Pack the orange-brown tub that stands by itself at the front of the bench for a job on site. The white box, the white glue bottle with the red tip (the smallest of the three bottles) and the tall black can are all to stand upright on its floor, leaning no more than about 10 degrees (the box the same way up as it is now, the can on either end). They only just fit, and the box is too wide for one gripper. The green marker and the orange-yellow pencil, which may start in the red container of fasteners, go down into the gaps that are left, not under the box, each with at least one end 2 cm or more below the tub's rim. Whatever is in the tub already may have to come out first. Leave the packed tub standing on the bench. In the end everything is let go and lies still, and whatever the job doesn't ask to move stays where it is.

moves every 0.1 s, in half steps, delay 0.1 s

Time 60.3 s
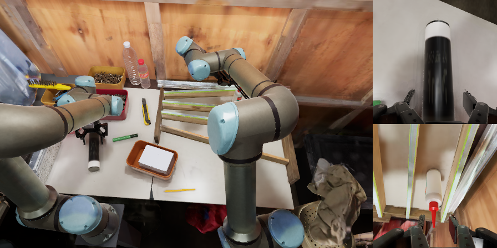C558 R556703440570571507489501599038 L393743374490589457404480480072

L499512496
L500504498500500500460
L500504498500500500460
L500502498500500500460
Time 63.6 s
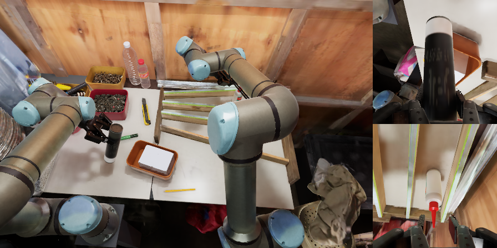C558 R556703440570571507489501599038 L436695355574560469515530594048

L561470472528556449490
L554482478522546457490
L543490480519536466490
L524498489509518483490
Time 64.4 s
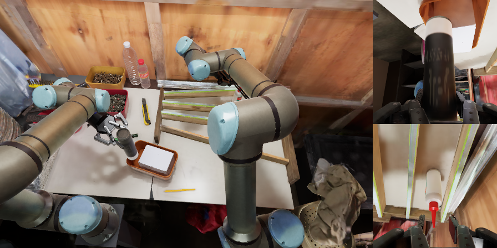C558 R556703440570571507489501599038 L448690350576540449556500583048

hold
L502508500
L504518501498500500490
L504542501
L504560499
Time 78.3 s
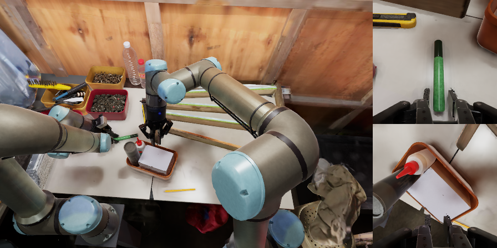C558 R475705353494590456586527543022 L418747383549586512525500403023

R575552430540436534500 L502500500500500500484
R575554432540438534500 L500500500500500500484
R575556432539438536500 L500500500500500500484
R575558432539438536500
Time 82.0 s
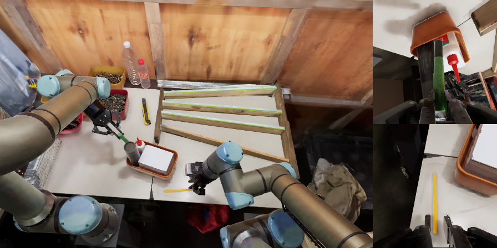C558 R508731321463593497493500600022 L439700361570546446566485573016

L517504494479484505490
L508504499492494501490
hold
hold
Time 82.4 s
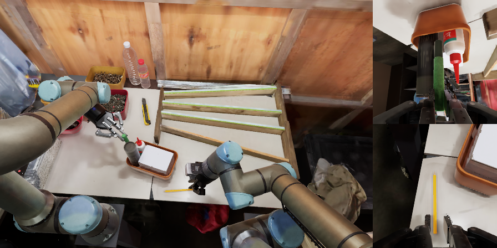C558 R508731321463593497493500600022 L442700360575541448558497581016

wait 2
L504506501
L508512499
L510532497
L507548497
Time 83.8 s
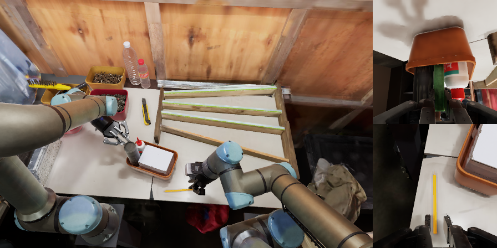C558 R508731321463593497493500600022 L444718359575541448559496581016

hold
hold
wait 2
L500502500500498500514
L500502500500498500510
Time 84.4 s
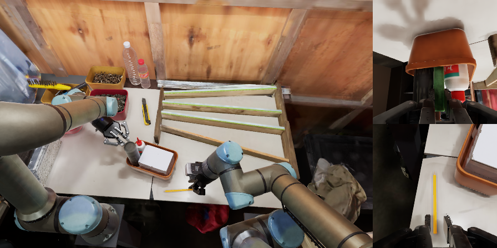C558 R508731321463593497493500600022 L444718359575540448558497581016

L500502500500500500510
hold
hold
hold
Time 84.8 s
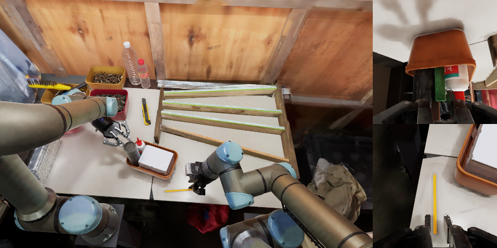C558 R508731321463593497493500600022 L444718360575540448558497581026

hold
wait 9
R498528500 L480482511
R494554497 L462464523
R493570495 L439444528
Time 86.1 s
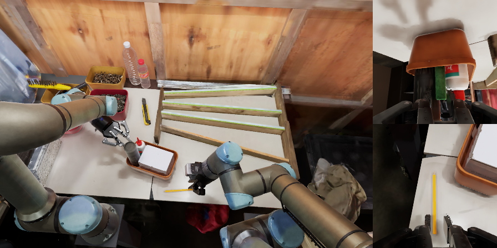C558 R508734322463593498493500600022 L442717360575540448559497581026

R492564497 L434438521
R494552499 L418416508
R496542499 L407402499
R498524498 L402396492
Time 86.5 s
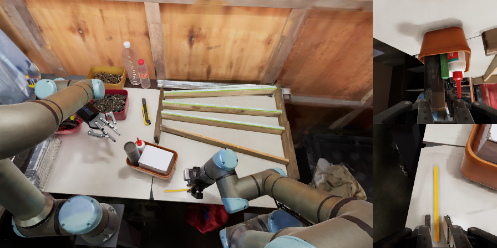C558 R507745321463593498493500600022 L429704363575540447559497581026

R498514498 L406402490
R500504500 L430426494
L448446494
R500502500500500500478 L476474497
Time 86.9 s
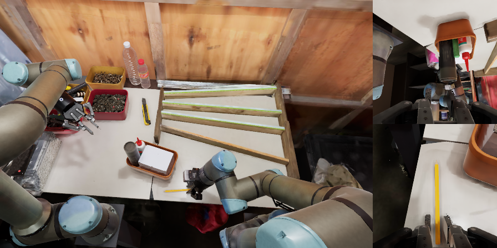C558 R506747321463593497493500600022 L414688362575540448559497581026

R500502500500500500478 L488488498
R500502500500500500479
R500500500500500500494
R500500500500500500494
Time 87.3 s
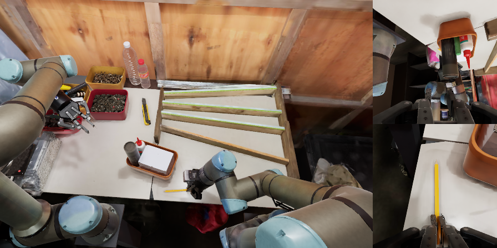C558 R506747321463593498493500600006 L412686362575540448558497581026

R500500500500500500494
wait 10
R500472502500498498494
R499442504502496498494
R496412516511484494494
R495406523516474490494
R488396541529452480494
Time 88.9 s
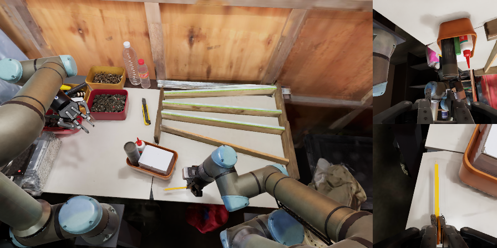C558 R506737322465594498487497599006 L412686362575540448558497581026

R484390552538438473494
R479390562545428468494
R481396564543428468494
R477412572543428468494
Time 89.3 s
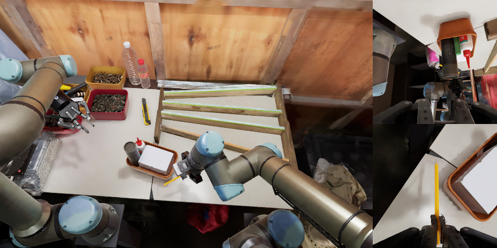C558 R503717332480597511449480584006 L412686362575540448558497581026

R476424579543428468494
R471444591543428470494
R468456596543430470494
R469480586534442475494
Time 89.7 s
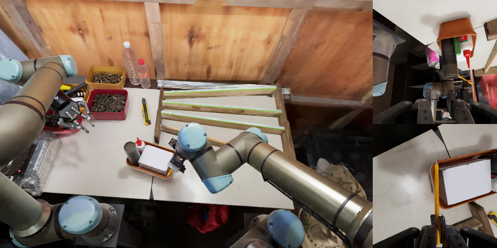C558 R499704347490595531414476545006 L412686362575540448558497581026

R475490573527454480494
R486500540514476490494
R493498517507490495494
hold
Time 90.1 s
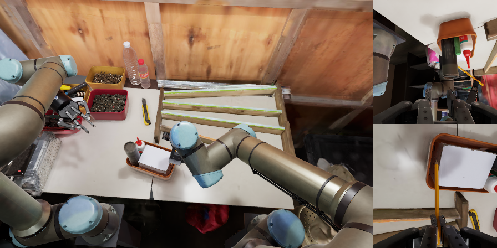C558 R495702358491590543403482517006 L412686362575540448558497581026

hold
hold
hold
R498510502
R493518503
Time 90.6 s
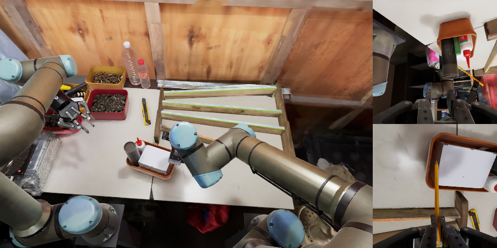C558 R495702358491590543403482517006 L412686362575540448558497581026

R493544503
R496564501
R498574500
R498566500
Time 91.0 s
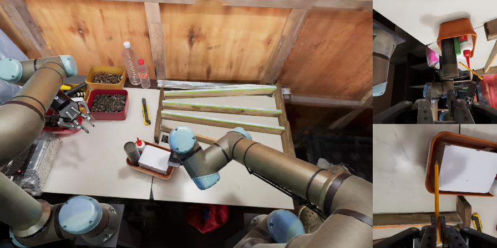C558 R494710359491590543403482517006 L412686362575540448558497581026

R498552500
R500540500
R498534500
R500534500
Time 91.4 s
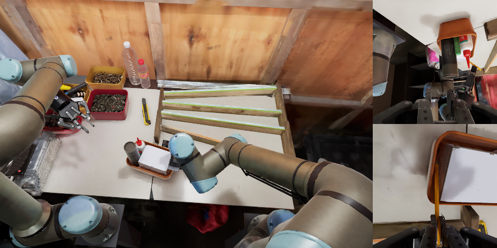C558 R493719359491590543403482517006 L412686362575540448558497581026

R500522500
R500510500
hold
hold
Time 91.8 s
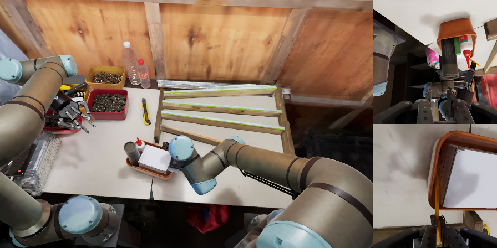C558 R493723359491590543403482517006 L412686362575540448558497581026

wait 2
R500498500500500500514
R500500500500500500512
R500500500500500500512
hold
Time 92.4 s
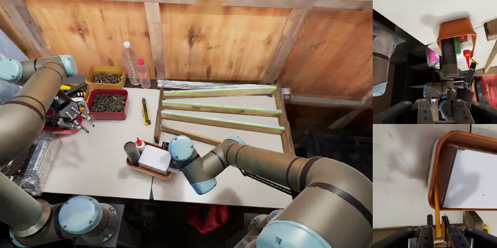C558 R493723359491590543403482517017 L412686362575540448558497581026

hold
hold
hold
hold
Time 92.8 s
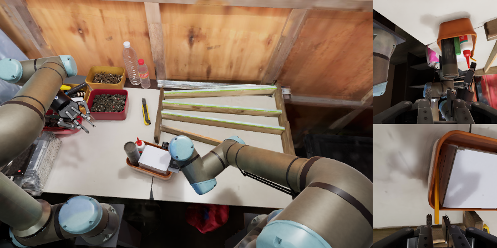C558 R493723359491590543403482517017 L412686362575540448558497581026

hold
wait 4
R505472493
R510446485
R525418496
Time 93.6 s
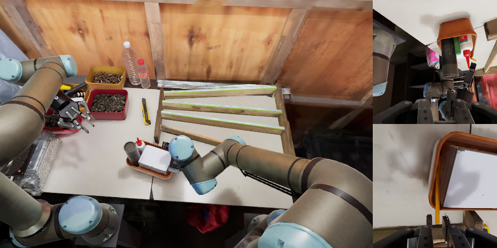C558 R494720358491590543403482517017 L412686362575540448558497581026

R537414511
R562410545
R577410566
R586414577
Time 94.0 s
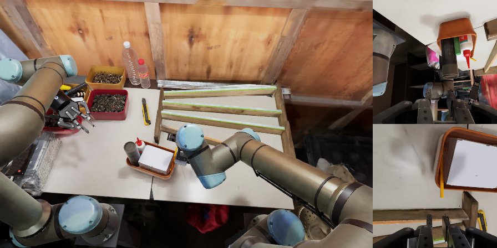C558 R502705362491590543403482517017 L412686362575540448558497581026

R580418572
R561438555
R545454541
R522478517
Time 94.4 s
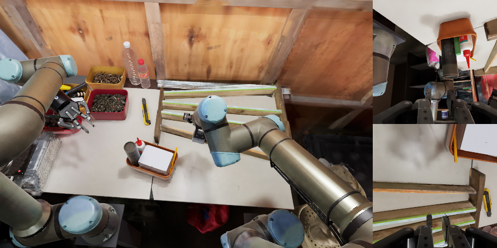C558 R515692374491590543403482518017 L412686362575540448558497581026

R509488507
hold
hold
hold
